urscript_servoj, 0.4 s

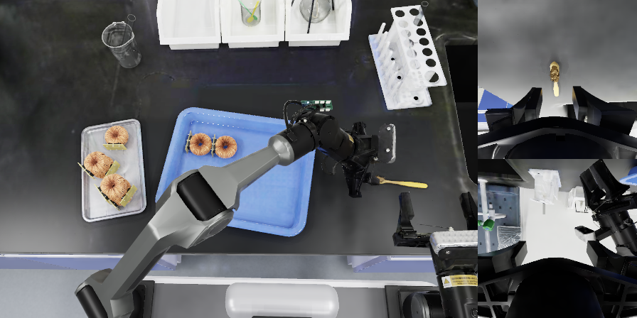R joints 0 -1 1 5 13 -8, 182 -293 188, 99 2 -13, -3 100 -8, 86. L joints -52 142 -119 -39 49 67, 286 -231 57, -9 -64 -76, 99 -14 1, 38. Camera 2 4 856, 36 7 -93, 2 -100 -7
servoj([0.0076, -0.0236, 0.0248, 0.0852, 0.2267, -0.1399]) # right
rq_move(0) # right
servoj([-0.9019, 2.4845, -2.0854, -0.6792, 0.8489, 1.1646]) # left
rq_move(142) # left

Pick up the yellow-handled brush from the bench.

servoj([-0.9286, 2.5741, -2.1550, -0.6732, 0.8093, 1.1315]) # left
rq_move(143) # left
